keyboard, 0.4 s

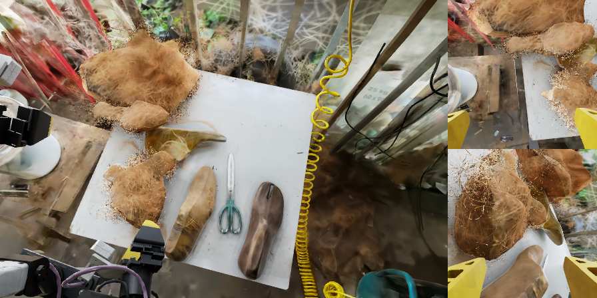R -175 641 65, -8 39 92, 47 -80 38, 68. L -366 454 251, 16 87 46, 95 0 -31, 94. Camera 762, 0 93 38, 100 0 0

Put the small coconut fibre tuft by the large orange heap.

R> a6 f10 w5 i1 q1 x1
